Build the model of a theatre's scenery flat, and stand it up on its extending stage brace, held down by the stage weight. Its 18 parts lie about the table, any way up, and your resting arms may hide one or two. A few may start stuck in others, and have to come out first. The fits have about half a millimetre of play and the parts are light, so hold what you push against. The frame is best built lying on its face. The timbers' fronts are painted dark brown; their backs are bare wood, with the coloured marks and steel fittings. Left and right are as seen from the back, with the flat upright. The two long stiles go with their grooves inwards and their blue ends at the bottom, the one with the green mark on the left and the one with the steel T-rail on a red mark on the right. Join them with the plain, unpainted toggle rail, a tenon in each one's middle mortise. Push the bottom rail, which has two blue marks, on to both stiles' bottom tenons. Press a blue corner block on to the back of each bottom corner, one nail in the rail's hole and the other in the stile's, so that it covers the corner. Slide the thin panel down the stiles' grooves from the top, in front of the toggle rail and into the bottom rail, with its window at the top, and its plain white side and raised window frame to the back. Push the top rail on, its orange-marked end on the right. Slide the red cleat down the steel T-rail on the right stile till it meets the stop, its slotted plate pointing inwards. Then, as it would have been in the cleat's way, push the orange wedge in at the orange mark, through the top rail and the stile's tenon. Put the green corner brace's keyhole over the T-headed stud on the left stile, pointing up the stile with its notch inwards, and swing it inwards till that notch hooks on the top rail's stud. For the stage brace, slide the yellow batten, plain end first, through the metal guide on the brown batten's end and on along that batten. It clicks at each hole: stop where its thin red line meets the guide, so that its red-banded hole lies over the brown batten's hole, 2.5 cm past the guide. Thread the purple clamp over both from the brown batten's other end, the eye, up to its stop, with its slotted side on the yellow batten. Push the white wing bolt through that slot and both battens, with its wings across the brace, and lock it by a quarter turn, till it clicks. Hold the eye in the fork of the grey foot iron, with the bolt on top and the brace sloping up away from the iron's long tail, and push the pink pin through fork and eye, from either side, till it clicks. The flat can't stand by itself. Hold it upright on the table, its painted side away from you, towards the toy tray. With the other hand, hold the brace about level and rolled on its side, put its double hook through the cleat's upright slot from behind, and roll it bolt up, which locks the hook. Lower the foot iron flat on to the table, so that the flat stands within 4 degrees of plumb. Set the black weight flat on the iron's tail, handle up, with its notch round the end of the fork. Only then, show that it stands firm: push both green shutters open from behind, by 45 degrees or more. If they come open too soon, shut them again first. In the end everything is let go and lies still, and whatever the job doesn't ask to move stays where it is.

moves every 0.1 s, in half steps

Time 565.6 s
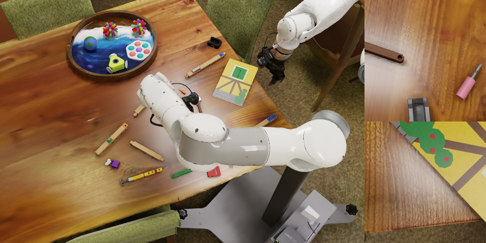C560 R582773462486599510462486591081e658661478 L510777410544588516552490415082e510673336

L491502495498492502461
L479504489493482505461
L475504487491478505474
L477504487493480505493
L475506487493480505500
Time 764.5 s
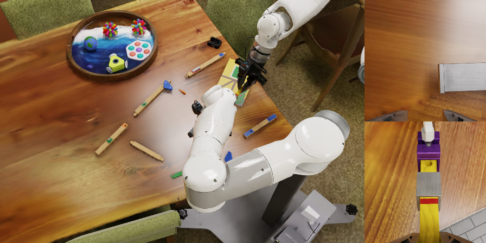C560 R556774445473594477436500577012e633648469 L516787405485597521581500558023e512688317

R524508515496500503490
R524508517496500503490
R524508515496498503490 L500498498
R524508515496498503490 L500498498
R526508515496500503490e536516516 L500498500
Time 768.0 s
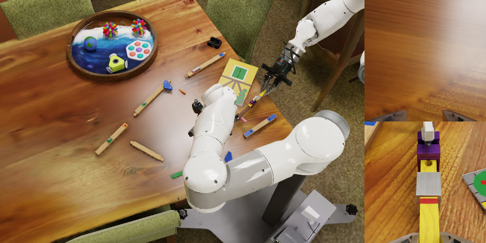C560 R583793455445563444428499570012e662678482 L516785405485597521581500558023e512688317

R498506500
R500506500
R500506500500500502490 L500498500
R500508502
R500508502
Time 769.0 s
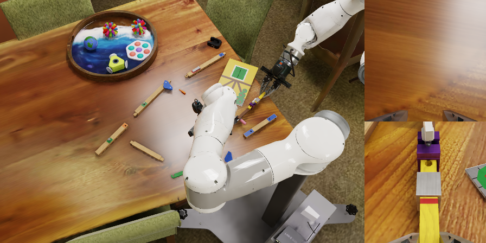C560 R583796454445562444428499569012e660680483 L516785405485597521581500558023e512687316

R500504502
R498504502 L500498500
R500506502
R500506504
R500506502
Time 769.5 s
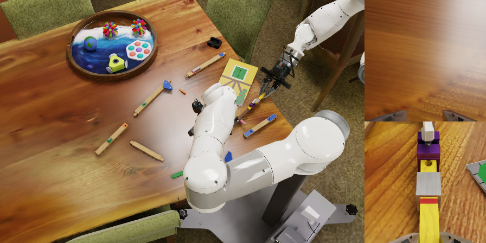C560 R583797454445562444428499569012e660681483 L516785405485597521581500558023e512687316

R500504502
R500504502
R500504502 L500498500
R498504502
hold
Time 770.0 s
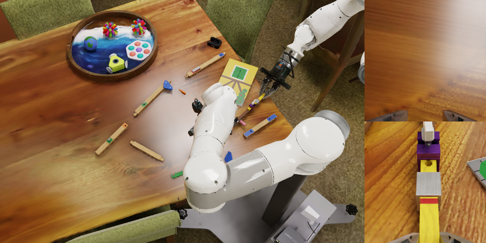C560 R583798454445562444428499569012e659682483 L516784405485597521581500558023e512687316

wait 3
R500502502500500498490
R502504502500502496490
R502504502
hold
R502504498
R502504498
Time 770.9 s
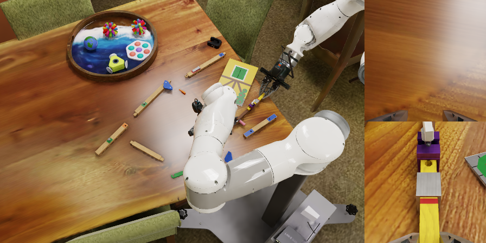C560 R583799455445563445428499570012e658682483 L516784405485597521581500558023e512687316

hold
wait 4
R500502502500500500514
R500502502500500500512
R500500500500500500510
hold
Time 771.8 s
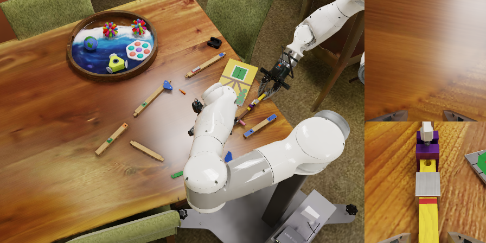C560 R583800455445563445429500570023e658682483 L516784405485597521581500558023e512687317

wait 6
R504496502 L495492505498504502500
R505492505 L488484513498508504500
R507492505 L483478520500508504500
R509494505 L484480518498506504500
R509494505 L484480518498506504500
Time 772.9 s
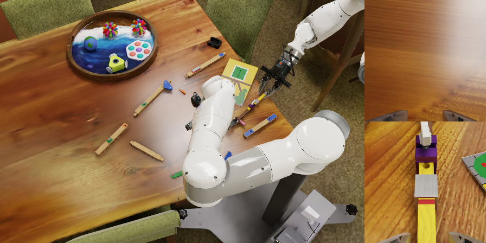C560 R584797456445563445429499570023e660681483 L514780408484597520585503553023e511686320

R509494505 L486480516500508504500
R507494505 L486480514500508504500
R506496503 L488486513500504504500
R511470509 L474464531495514507516
R518444514 L460440548493524511516
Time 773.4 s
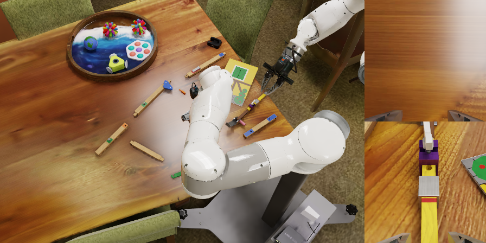C560 R586793458446563445428500570023e663678482 L510773413481597518590509543033e510683324

R511460511 L467454540499514510509
R504488502 L488486515e498482514
R504502498 Le501486506
L498504498
L498506498
